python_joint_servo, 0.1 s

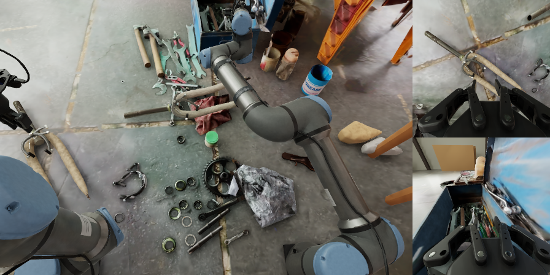R joints -67 -167 -19 -22 63 13, 1076 -214 177, 90 -12 -42, -13 -99 0, 44. L joints -51 -87 -111 -72 90 54, 427 570 181, -1 0 -100, -26 -97 1, 48. Camera 12 -6 880, 47 -4 -88, -2 -100 4
right.servo_j([-1.177, -2.909, -0.340, -0.386, 1.105, 0.225])
right.gripper.move(0.044)
left.servo_j([-0.882, -1.510, -1.940, -1.264, 1.575, 0.939])
left.gripper.move(0.048)

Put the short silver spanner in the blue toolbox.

right.servo_j([-1.177, -2.890, -0.339, -0.404, 1.105, 0.225])
right.gripper.move(0.045)
